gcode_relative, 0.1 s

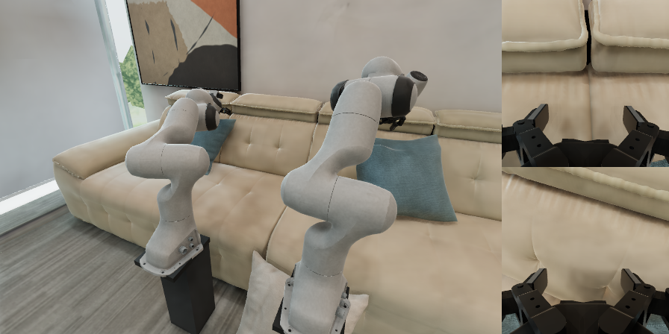R 838 -378 301, 53 21 -82, 36 -93 -1, 85. L 903 584 269, 85 -4 -53, -4 -100 0, 85. Camera -513 -274 659, 82 38 -44, 42 -91 0

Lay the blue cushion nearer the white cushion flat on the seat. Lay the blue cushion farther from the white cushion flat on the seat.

T1 G91 G1 X-4.1 Y2.8 Z-7.0 A-0.5 B0.2 C1.4 S84.9
T2 G91 G1 X-3.7 Y7.4 Z-3.2
